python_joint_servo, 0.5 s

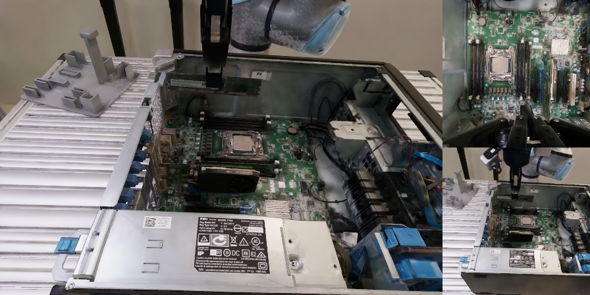R joints 53 -106 123 -108 -90 56, 371 -108 209, 1 0 -100, 100 -5 1, 1. Camera 680 -119 392, -69 6 -72, 4 100 5
arm.servo_j([0.930, -1.851, 2.144, -1.880, -1.563, 0.981])
arm.gripper.move(0.001)

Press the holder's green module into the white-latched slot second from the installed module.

arm.servo_j([1.054, -1.656, 2.402, -2.331, -1.564, 1.105])
arm.gripper.move(0.000)
